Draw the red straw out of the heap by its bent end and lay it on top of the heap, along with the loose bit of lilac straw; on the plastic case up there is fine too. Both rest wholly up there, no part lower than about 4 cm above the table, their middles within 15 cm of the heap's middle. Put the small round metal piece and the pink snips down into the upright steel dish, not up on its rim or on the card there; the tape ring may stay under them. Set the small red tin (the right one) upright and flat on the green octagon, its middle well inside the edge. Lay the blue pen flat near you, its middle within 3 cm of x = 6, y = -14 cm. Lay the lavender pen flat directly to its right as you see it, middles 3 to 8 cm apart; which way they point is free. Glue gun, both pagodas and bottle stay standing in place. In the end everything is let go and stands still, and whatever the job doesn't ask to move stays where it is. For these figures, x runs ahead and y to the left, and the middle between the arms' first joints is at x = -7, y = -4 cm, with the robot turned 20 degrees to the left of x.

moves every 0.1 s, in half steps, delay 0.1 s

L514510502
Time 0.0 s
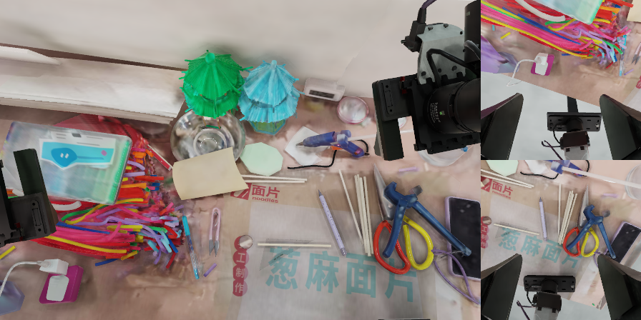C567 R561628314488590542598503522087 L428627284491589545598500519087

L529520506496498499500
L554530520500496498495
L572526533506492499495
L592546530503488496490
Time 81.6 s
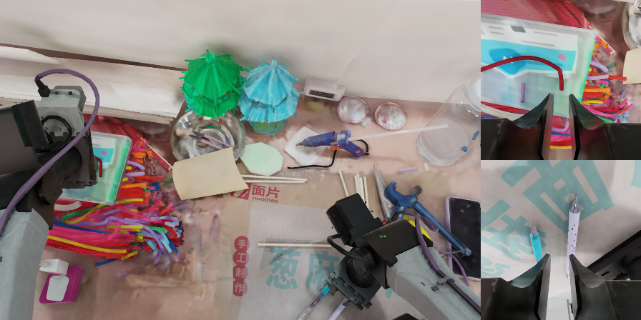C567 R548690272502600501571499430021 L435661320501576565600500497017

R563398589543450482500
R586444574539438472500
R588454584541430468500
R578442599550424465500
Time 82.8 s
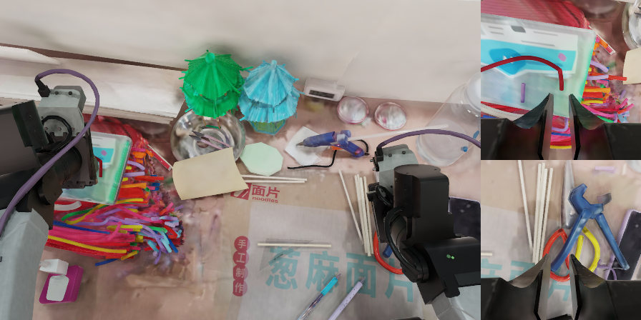C567 R572674301514577562593468520021 L435661320501576565600500497017

R547452562539424433500
R537460560534422434495
R531466561534418438500
R525460560536416439500
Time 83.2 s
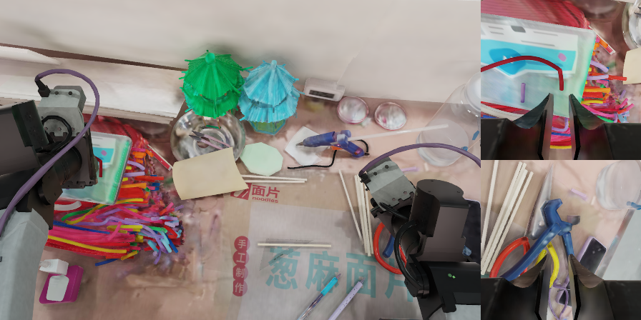C567 R580677305512570571570443543017 L435661320501576565600500497017

R523450560540414439500
R515442561544412438500
R511440560546410438500
R505438561546410436500
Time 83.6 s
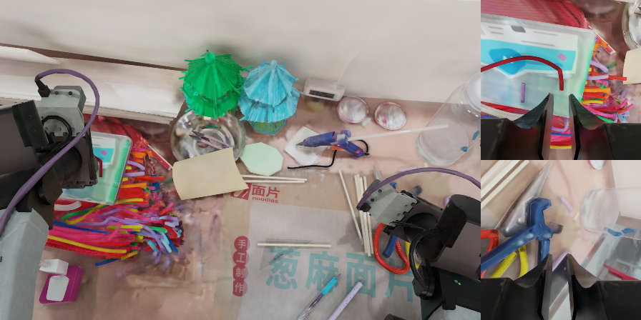C567 R587679308502561579539427556017 L435661320501576565600500497017

R503436561546410434500
R506430568550420437500
R511422574554430439500
R506456568544448462500
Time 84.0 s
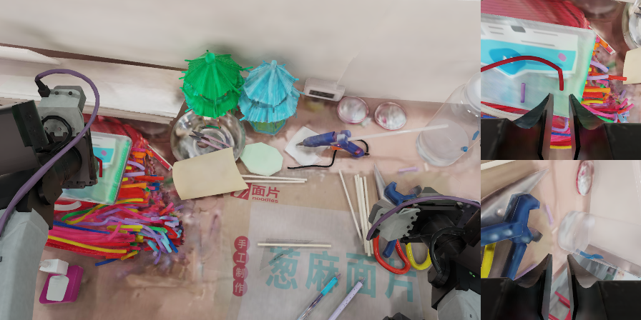C567 R590681314487555582504417556017 L435661320501576565600500497017

R503488559533464481500
R501504547525476494500
R501510536522484499500
R503482531525488498500
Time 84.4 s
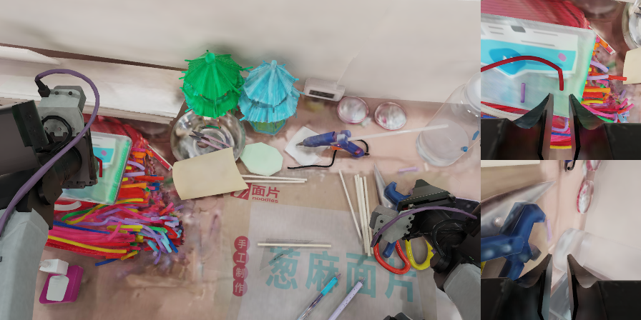C567 R590690319477553581498416554017 L435661320501576565600500497017

R508460528525492494500
R508446526526492492500
R507450519521494493500
R505456517517494495500
